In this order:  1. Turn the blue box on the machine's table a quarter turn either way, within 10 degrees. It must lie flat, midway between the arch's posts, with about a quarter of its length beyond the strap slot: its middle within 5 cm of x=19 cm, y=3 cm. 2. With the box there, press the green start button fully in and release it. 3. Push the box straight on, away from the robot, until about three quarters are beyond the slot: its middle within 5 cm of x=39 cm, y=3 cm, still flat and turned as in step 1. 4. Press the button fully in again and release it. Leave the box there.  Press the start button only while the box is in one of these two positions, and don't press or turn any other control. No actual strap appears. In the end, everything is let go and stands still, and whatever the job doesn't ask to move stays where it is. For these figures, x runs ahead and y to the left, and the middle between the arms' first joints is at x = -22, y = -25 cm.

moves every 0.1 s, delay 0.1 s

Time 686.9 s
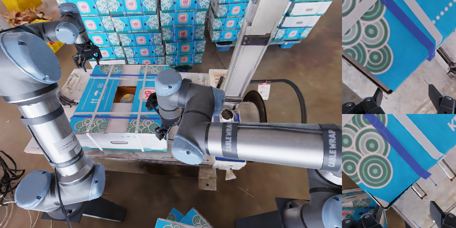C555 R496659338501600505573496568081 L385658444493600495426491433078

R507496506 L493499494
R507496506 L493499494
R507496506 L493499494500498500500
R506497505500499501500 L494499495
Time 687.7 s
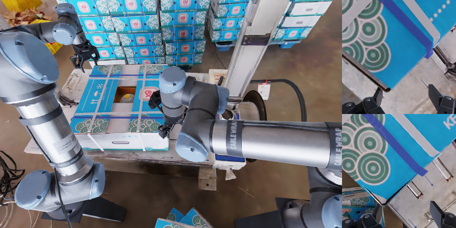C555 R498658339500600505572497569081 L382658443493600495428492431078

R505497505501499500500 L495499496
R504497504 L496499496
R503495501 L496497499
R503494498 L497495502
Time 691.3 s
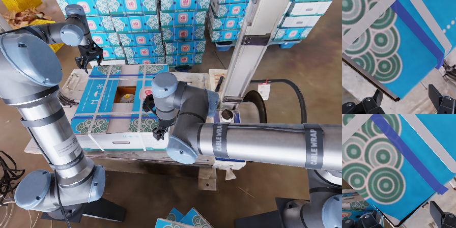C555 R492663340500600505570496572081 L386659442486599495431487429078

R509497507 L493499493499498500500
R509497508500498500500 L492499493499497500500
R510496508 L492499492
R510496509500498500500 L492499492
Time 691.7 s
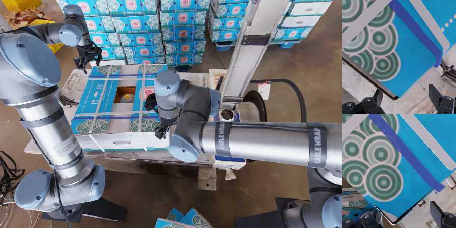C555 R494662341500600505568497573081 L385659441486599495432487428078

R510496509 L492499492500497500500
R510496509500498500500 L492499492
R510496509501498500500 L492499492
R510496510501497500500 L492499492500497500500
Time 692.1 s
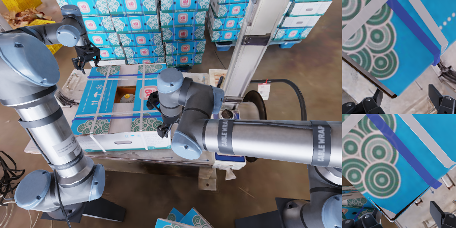C555 R496661342500600505567497574081 L383658440487599494434487426078

R510496510 L492498492
R510496510 L492498491
R510495510500498500500 L492499491499497500500
R510495510 L492499491
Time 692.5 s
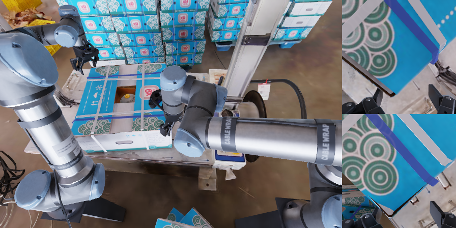C555 R499660344500600505565496576081 L381658439487599494435487425078

R510495510500498500500 L492499491
R510496510 L492499491499497500500
R510496510501498500500 L492499491
R510496509501498500500 L493499491
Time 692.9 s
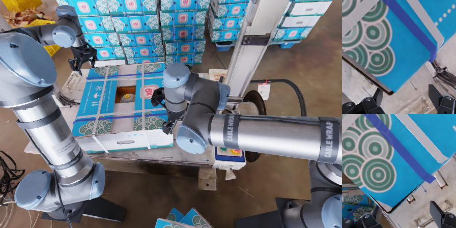C555 R501659346500600504564497577081 L379658437487599494437487424078

R510496510501497500500 L493499491500497500500
R510496510 L493499491
R509496510 L493499491
R507496508 L494499493
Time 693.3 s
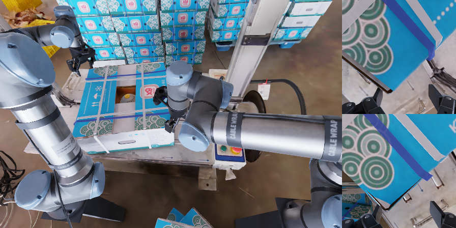C555 R503659347500600505562496578081 L378658436487599494438487423078

R507497508500498500500 L494499493499498500500
R507497508 L495499493
R506497507 L495499494
R506497507 L495500493499498500500
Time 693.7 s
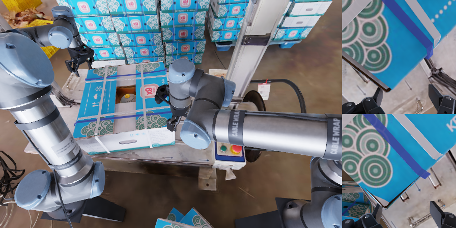C555 R505658348500600505561497579081 L376657435487599493439487422078

R506497507 L496500493
R506497507501499500500 L496500493
R505497507 L496500494
R505497506 L497500494500499500500
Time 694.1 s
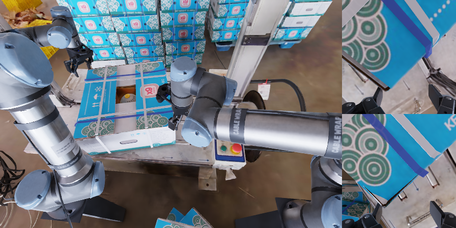C555 R506657349500600504560497580081 L375657434487599493440487421078

R504498506 L497500494
R504498506501499500500 L497500495
R504498506 L497500495500499500500
R504498506 L497500495
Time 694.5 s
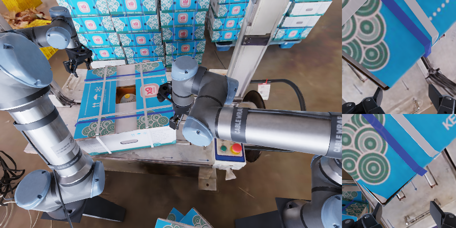C555 R507657350500600505560496580081 L375657433487599493441487421078

R503498505 L497500495
R503497502 L498498498
R503495499 L498496501
R502495499 L498496502
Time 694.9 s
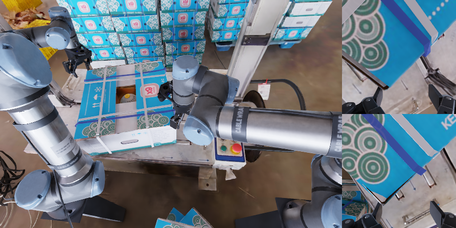C555 R508657350500600505559496580081 L374657433487599493441487420078

R502496499 L498496502
R501498499 L499497502
hold
hold
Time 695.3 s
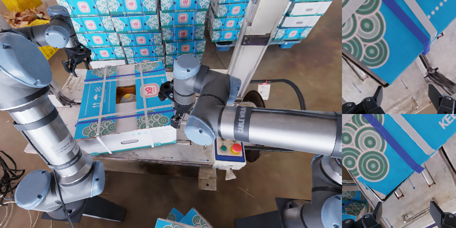C555 R508656350500600505559496580081 L374656433487599493441487420078

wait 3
R495504498 L503502501
R491507496 L507504502
R487511495 L510505504
R484514494 L513506505
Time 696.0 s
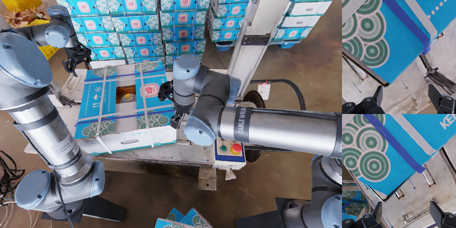C555 R508656350500600506559496580081 L374656433487599493441487420078

R482515494 L514506506
R481516494 L514506506
R480516495 L515506505
R480516496 L515506504
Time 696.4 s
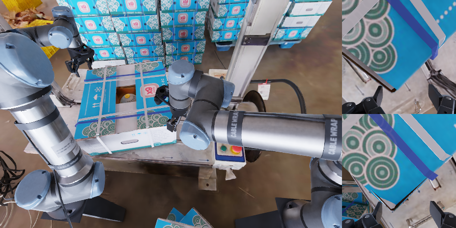C555 R504659348500600505559496580080 L377658434487599493441487420078

R480516496 L515506504
R484513497 L512504503
R489508500 L508503501
R494505502 L505501499
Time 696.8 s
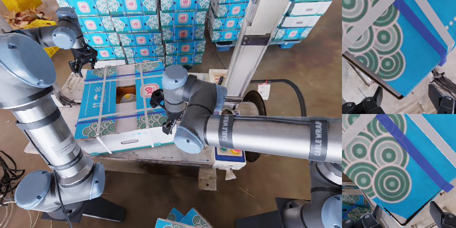C555 R499663347500600506559496580080 L380659435487599493441487420078

R497502504 L502500497
R499500505 L501499495
R501499505 L500499495
R502499505 L499498495500499500500
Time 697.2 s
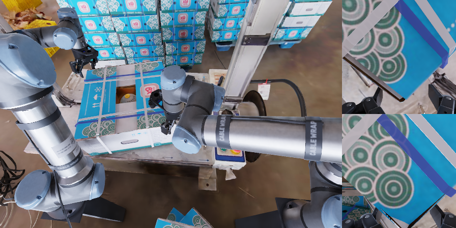C555 R498663348500600506559496580080 L381659435487599493441487420078

R503499505500499500500 L498498495
R504499505 L497499495
R504499505 L497499495500498500500
R504498505500498500500 L497499495
